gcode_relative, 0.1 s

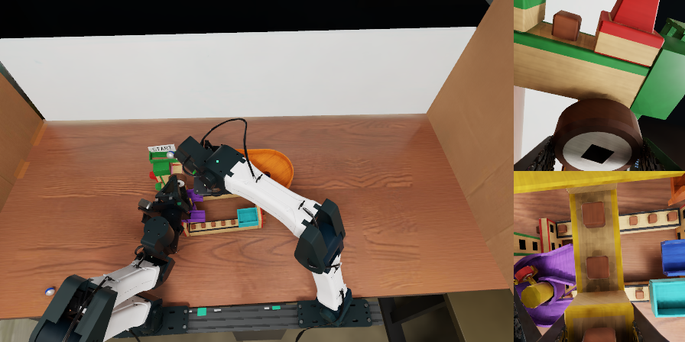R 310 71 228, 43 12 -89, 8 -99 -10, 31. L 325 175 209, 100 -5 4, -3 25 97, 51. Camera -150 -30 964, 56 -2 -83, -4 -100 0

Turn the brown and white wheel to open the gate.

T1 G91 G1 X-0.6 Y0.2 Z-0.2 A0.0 B0.0 C0.0 S0.0
T2 G91 G1 X0.0 Y0.0 Z0.0 A0.0 B0.0 C0.0 S45.7
